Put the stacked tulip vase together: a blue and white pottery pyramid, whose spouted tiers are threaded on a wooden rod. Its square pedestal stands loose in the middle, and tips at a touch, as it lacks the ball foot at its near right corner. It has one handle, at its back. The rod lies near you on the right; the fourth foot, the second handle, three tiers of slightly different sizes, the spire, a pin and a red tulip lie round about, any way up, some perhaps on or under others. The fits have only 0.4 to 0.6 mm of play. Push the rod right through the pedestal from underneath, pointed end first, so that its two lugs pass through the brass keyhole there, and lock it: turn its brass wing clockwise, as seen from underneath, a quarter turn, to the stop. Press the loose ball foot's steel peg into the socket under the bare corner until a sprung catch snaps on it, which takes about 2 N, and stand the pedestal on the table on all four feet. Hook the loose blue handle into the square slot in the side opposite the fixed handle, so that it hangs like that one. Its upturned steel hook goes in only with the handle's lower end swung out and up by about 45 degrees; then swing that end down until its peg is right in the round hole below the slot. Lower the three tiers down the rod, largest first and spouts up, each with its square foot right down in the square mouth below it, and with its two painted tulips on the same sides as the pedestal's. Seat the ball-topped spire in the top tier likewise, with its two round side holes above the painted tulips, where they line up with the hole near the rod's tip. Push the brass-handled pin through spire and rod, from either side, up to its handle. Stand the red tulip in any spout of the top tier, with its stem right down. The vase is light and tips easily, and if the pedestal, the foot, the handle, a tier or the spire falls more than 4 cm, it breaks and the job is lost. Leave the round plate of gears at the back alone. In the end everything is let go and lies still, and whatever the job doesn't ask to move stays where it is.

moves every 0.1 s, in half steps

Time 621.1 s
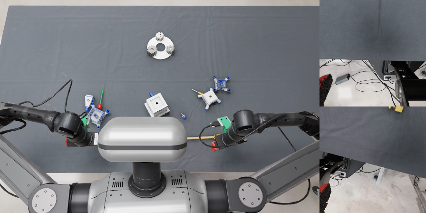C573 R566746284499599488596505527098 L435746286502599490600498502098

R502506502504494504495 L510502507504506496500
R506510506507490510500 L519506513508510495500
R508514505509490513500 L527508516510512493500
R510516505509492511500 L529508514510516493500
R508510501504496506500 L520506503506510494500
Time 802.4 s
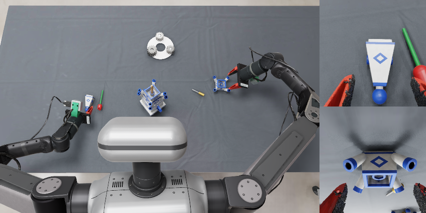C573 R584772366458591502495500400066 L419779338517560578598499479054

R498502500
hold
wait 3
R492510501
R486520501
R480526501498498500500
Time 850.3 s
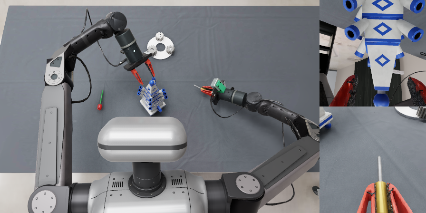C573 R553773356422544543549500587011 L493725347543570443579501561048

R500496500
hold
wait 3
R494494500500494502490 L488504499504500502500
R488488501500490502490 L476508498510502503500
R484486505502488500490 L468510500512504503500
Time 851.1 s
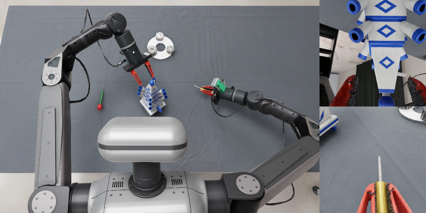C573 R553771356419544540545501589011 L491726346542572445580500560048

R480486505502488500490 L464510504512502505500
R476484502500488500490 L466510504512502505500
R478484505500486500490 L468508502512502503500
R482488505502488502490 L474508500510500503500
R482488505502490502490 L472510500512502503500
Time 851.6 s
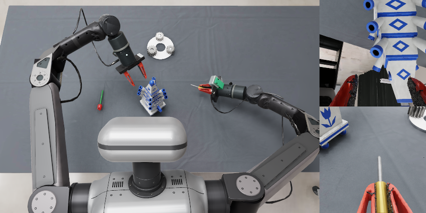C573 R549768356416544532535500594011 L484728346538578450582497557048

R478486503500488500490 L470512500514504503500
R476482504500486500490 L468510500514504505500
R476480506500486502490 L466510500514502505500
R476482504500486502490 L468512500514504503500
R478486505500488500490 L472510500510504503500
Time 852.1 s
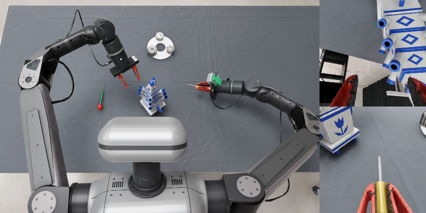C573 R545764356413543522525501597011 L477731346533584458584494553048

R478484505500488500490 L474512498512502503496
R476482502502486500490 L472516496514504503500
R476480504502486502490 L468516496514504503500
R474482504500486502490 L470518498514504505500
R474482504500484500490 L470518496512504505500
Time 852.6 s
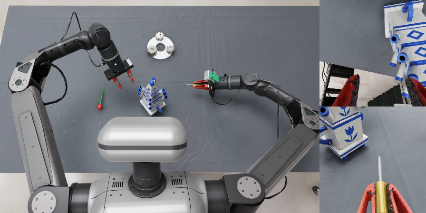C573 R542760356411543512514501599011 L471734345528590467587491548045

R478484503500488500490 L480514497508502503500
R478482505502488502490 L478514499510502503500
R478482503502486502490 L476518498514504503500
R474480504500484502490 L472520496516504503500
R470476504500482502490 L470520496516504503500
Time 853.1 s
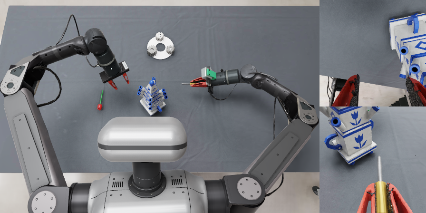C573 R538756356410544501502501600011 L466737345524594477589488543045

R470478504502486502490 L474520496514504503500
R470476504502486502490 L474522494512504505500
R472476502500482502490 L474522492514504505500
R470476504500482502490 L474524492516506503500
R468474504500482502490 L474524494514506503500
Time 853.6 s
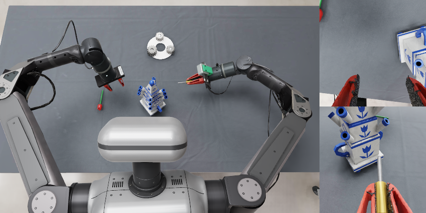C573 R533751356411543489488500599011 L460741345519597488592486537045

R472478502500486502490 L476520494510504503500
R472478504500486502490 L478520495512504503495
R472478500500484502490 L478522495516504503495
R468474502500482502490 L476526492516504505500
R466472502500482502490 L475526490514506505500
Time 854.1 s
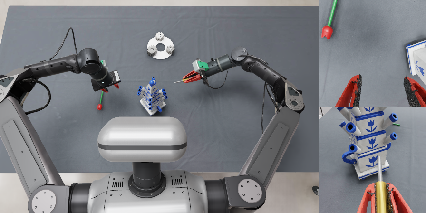C573 R529746356413544477475501597011 L455746345515599501594485531041

R470478504502486502490 L481520491510504503500
R472478502500486502490 L478520493512504503500
R472478500500484502490 L476522494514504505500
R470476502500484504490 L475526490514504505500
R468474500500484504490 L475526490514506505500
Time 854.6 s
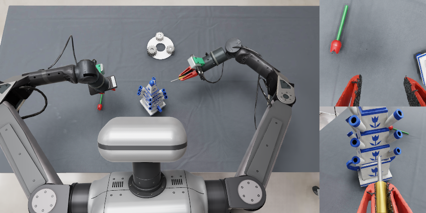C573 R525742356416543467463500593011 L450750344512599513596485525041

R472480500500486502490 L477522490512506503500
R472478500500486502490 L479522491512504503500
R472478500500486502490 L477524490514506505500
R470478500500484502490 L477526490514506505500
R468478500500484502490 L477526490514506505500
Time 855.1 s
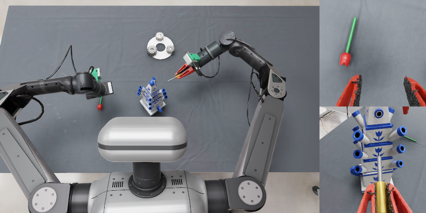C573 R521737356421543457452500588011 L445755344509596525597486518041

R472482500500488502490 L481520491510504505500
R474484498500490502490 L481522489510506503494
R476486496500490502490 L481524491516506503494
R474484494500490502490 L479528489516506505500
R474484494500490502490 L479528487514506505500
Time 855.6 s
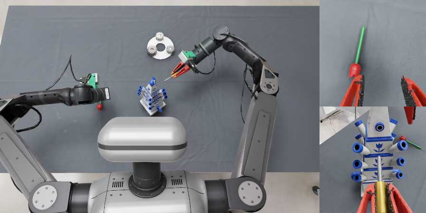C573 R517734356425543451445500584011 L441759343507593537599488511035

R480488497500494502490 L485522489510504503500
R480490497498496502490 L485522489510504503500
R480492495498494502490 L485524491514506505500
R478490493498494502490 L483530487514506505500
R476490492 L483532487514506505500
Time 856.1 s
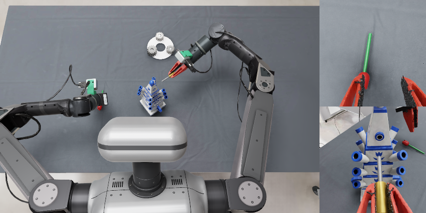C573 R514733355426543448442501582011 L437765343505587548599491505035

R484492495500496502490 L487522487510504503500
R486494495 L491522487508504503500
R482496493 L493522492512506503500
R482496493 L495526488510506503500
R484498493 L495524488510504503500
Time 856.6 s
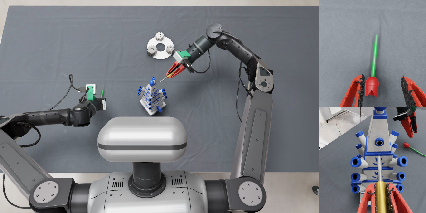C573 R512732354427543447441500581011 L435769342504582557600495500035

R486498493 L497520490510504503500
R486498493 L497520488508506503500
R490498495 L497514490
R492498497500498502490 L497512492502502500495
R494500498 L498512496506502500495
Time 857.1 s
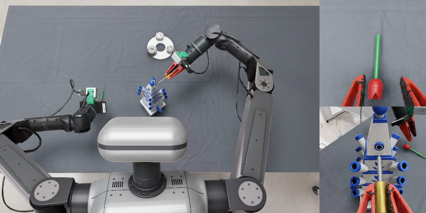C573 R511732353427543447441500581011 L434772342504578562600497497032

R492500497 L498514494506502500500
R492498497 L499516492504502500500
R492498497 L496512494504502502500
R492498497 L496512494
R494500498 L496512496502502502500
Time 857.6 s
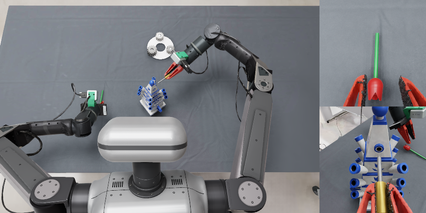C573 R510732353427543446441500580011 L434775341505576565600498495031

R496500498 L496510498504502500500
L498510496
L494510494502500500500
L496510496504502502500
R498500498 L496510496
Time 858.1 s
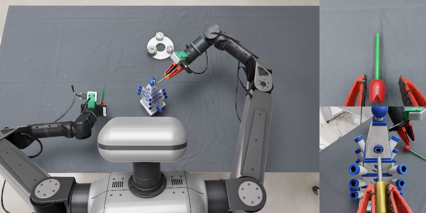C573 R509732353427542446441500581011 L434776341505574567600499494031

L496510496
L498508498502500500500
L496508498
L498508496502502500500
R498500500 L498508496
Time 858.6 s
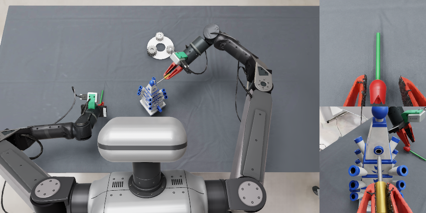C573 R509732353427542446441500580011 L434777341505572569600499493031

L496510496502502502500
L494510496504500502500
L496508496
L498506494
hold
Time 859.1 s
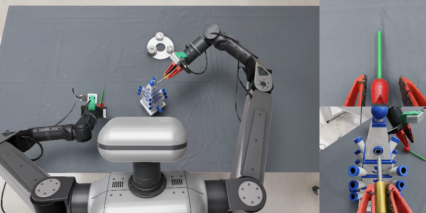C573 R509732353427542446441500580011 L434778341505571570600501493031

hold
hold
R498500498500498498490
R494498496
R492498495
R492498495
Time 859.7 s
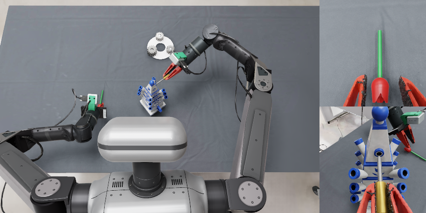C573 R508731352427542446440500580011 L433779341505571570600501493031

R494498498
R496498498
R496498498
R496498498
hold
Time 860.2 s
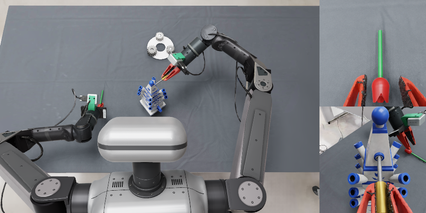C573 R507731351428542445440500580011 L433779341505571570600501493031

R500500500
R500500498
R498500498500500498490
R500500498
R500502498
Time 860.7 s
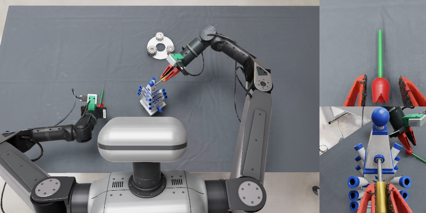C573 R506731350428542445440501580011 L433779341505571570600501493031

R498502498
hold
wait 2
R504502500
hold
hold
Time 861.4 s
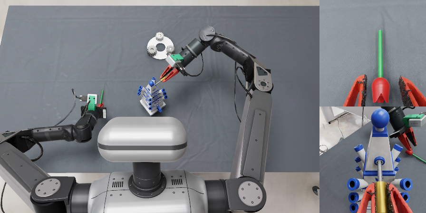C573 R506731350428542445440501580011 L433779341505571570600501493031

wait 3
R498500500
R496498500
R494498498
R494498498
R494496498
R494496498
R496496500
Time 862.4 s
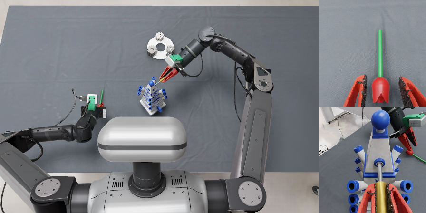C573 R505731349428542445440501580011 L433779341505571570600501493031

R496498500
R496498498
R494498498
R494500498
R494500498
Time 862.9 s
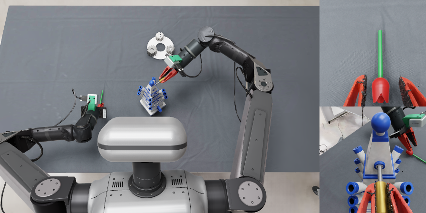C573 R504731349428543445440501580011 L433779341505571570600501493031

R494500496
R494500496
R496500498
R496500498
R494500496
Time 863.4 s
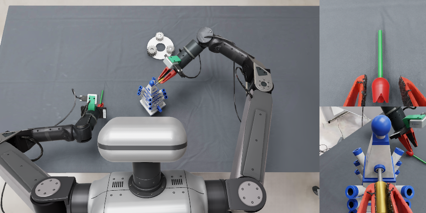C573 R503731348428543445440501580011 L433779341505571570600501493031

R494500496
R496500496
R496500498
hold
R496500498
R494500496
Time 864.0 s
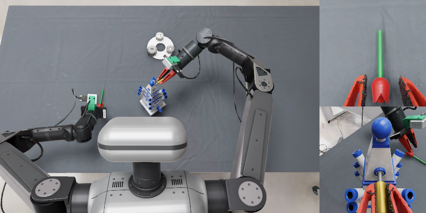C573 R502731347428543446440501580011 L433779341505571570600501493031

R494500496
R494500496
R494498496
R494498496
R494500498
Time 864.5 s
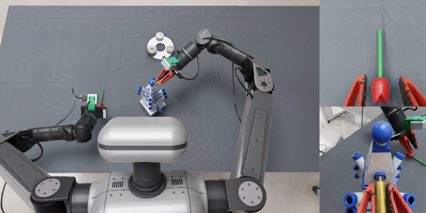C573 R501731347428543446440500580011 L433779341505571570600501493031

R494500498
R492498495
R492498495
R492500495
R492500495
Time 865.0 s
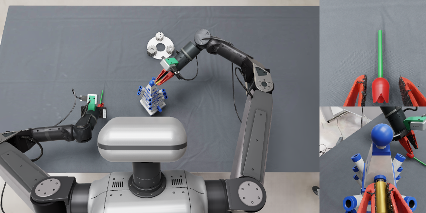C573 R501731346428543446440500580011 L433779341505571570600501493031

R494498496
R496498498
hold
hold
R498500500500500500514 L503508508
R498500500500500500508 L505518516
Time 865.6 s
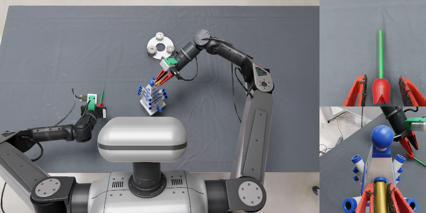C573 R500731346428543446440500580016 L433780341504571570600501493031

L507524520498500500500
L511516513
R498500500500500500507 L509514515
R498500500500500500507 L505518518
L505520518
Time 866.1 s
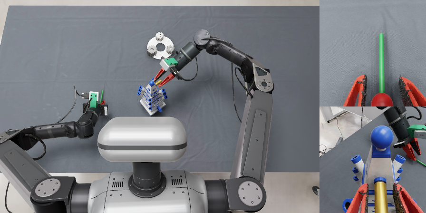C573 R500731346428543446440500580025 L434784345505571570600500493031

R504496504 L505518518
R509492509 L507518518
R515490513 L505514514
R523490518 L505510510
R523490520 L505508508
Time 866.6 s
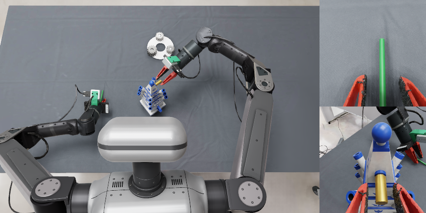C573 R503730348428543445440501580025 L434787349505571570600500493031

R515494513 L504506506500500500469
R506496506 L504502502500502500469
R502496502 L504502500500502500485
R502498502
R502498502
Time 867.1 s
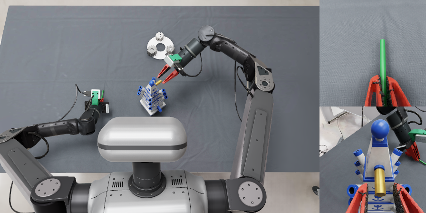C573 R504730349428543446440501580025 L434787349505571570600500493005

hold
R509496509 L500500500
R517492515502498500500 L498496502
R521490519 L496494502
R511492513 L496494502
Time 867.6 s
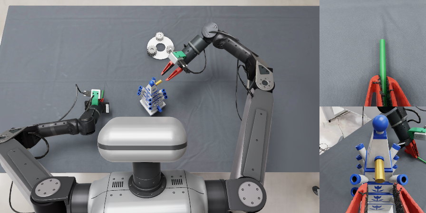C573 R508728352428544446440500580025 L434787349505571570600500492005

R502496506 L500484500
L500476500
L498476500
L498472504
L498472504
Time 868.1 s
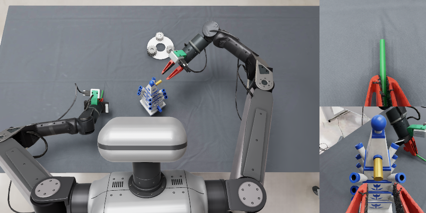C573 R508728352428544446440500580025 L434785348505572569600500492005

L498474504
L498476504
L498478502
L498480502
L498482502
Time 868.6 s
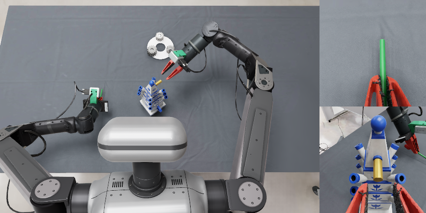C573 R508728352428544445440500580025 L434781348505572569600500492005

L498482502
L500482502
L500482502
L498484502
L498484502
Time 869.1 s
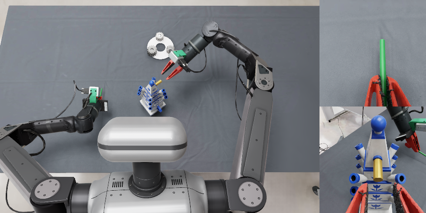C573 R508728352428544445439500580025 L434779348505572569600500492005

L498486502
L498486504
L498486502
L498486502
L500486502
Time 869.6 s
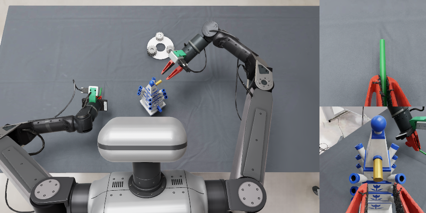C573 R508728352428544445439500580025 L434777349505572569600500492005

L498486502
L498486502
L498488502
L498488502
L500488502
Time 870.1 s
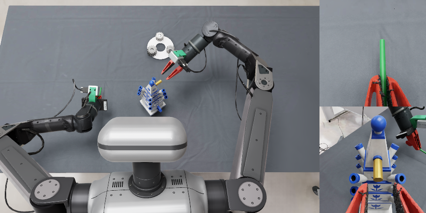C573 R508728352428544445439500580025 L434776349505572569600500492005

L498486502
L500486502
L498488502
L500492502
L498492502
L500492502
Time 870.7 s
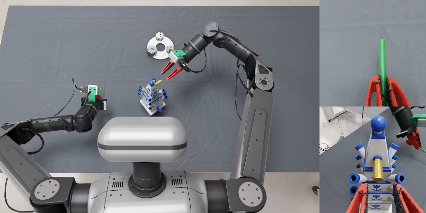C573 R508728352428544445439500580025 L434775349505572569600500492005

L498492502
L500494500
hold
hold
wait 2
R533470492508502501500 L533472482488498499496
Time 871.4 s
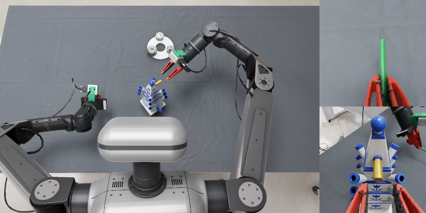C573 R508727351429544445439500579025 L434774348504574567600501494005

R565442484516506501500 L566444466476498496496
R593422486522510499500 L598420468475502490496
R605420491522512499500 L598420468474502492496
R599418488522510501500 L590422468474502494496
R593420488522510501500 L592422466474504494496
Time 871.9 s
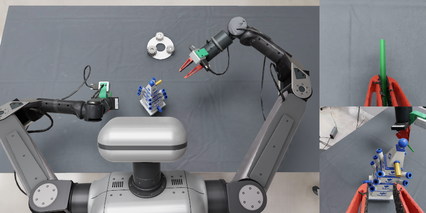C573 R526710346426551455442486580025 L452758337505589545600495498005

R593420486522508501500 L590422468476504494496
R593420484522508499500 L590422470476502494496
R567446488516506499500 L567444482484502497496
R538470494510506501500 L544466495492502497496
R520486495 L529480492492500497496
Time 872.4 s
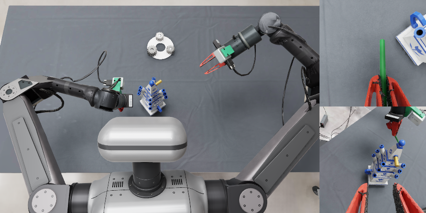C573 R540696344425556465445476580025 L467744331508595530600492497005

R516490495504502500500 L525482492492498497496
R518488497 L528478494494500498496
R518488497504502500500 L528480494492500497496
R518488495 L527480492492498497496
R516490495504500500500 L522484495494498498496
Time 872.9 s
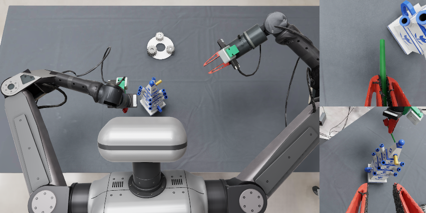C573 R543694343424556467446474580025 L471740328509597524600491499005

R514490495 L522484495494500498496
R514490495504502500500 L524484494492500497496
R514488495 L527480492492498497496
R516488497 L527480492494498498496
R516488497504502500500 L527480492494500498496
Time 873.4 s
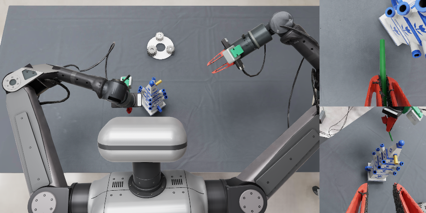C573 R545691342424557469446472579025 L476736325510598517599490500005

R516490497 L529480492492500497496
R516490497 L529480492492498497496
R514492497504502500500 L522484495494498498496
R514490497 L522484493494500498496
R514490495 L524482494492500499496
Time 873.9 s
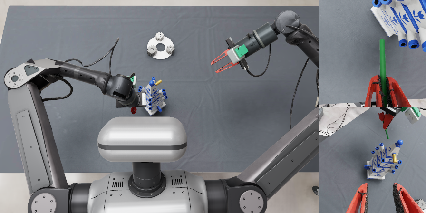C573 R548689342424558471447470579025 L481731323511599511599489501005

R514490497504502500500 L529480492492500499496
R514490495 L529480492492500497496
R514492495 L527482492492500497496
R514492497 L524484496494498498496
R512492497502502500500 L522486495494500498496
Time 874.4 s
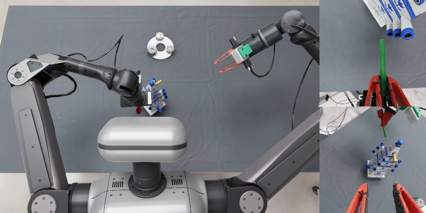C573 R550687341424558472447469579025 L486727320512599504599488502005

R510494497 L520486495
R512492497504502500500 L520488495496500498496
R512494497 L520492497494498498496
R512494497 L520494499494498498496
R512494497 L518494499
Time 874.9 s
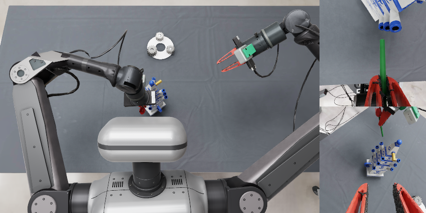C573 R552685341424559473447468578025 L489725319513599500599487503005

R512492499504502500500 L518492499496500500496
R510494499 L516494499
R510494499 L516496499496500498496
R508496499 L514496499
R508498499 L510500503
